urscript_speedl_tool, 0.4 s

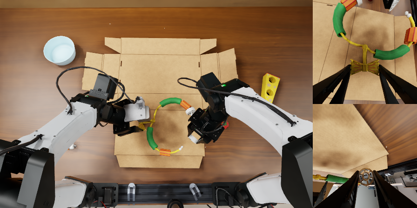R 128 718 112, -30 89 -34, 74 0 -67, 32. L -59 724 167, 59 80 0, 9 -7 -99, 61. Camera 788, 0 95 30, 100 0 0

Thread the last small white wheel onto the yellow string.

speedl(in_tool([-0.008, -0.001, 0.026, -0.01, -0.02, 0.00]), a=5) # right
rq_move(185) # right
speedl(in_tool([0.000, 0.000, 0.000, 0.00, 0.00, 0.00]), a=5) # left
rq_move(118) # left
